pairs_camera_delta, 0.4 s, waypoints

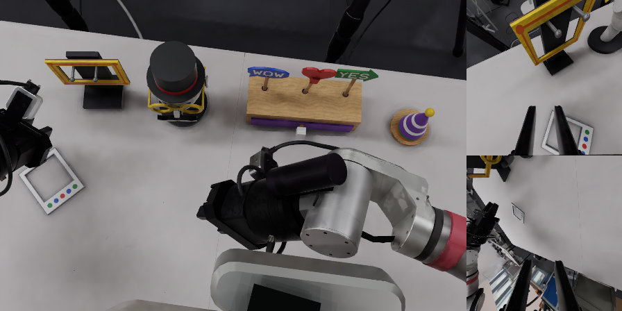R -28 103 734, -64 20 74, 69 57 44, 32. L -367 -50 875, 20 -36 91, 86 51 1, 26. Camera 934, 0 -24 -97

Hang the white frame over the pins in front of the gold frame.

R: position x=+0 y=+0 z=+0 rotation rx=+0.0 ry=+0.0 rz=-0.1 grip=+1 | L: position x=-37 y=+52 z=+3 rotation rx=-24.6 ry=-6.7 rz=+21.1 grip=+5
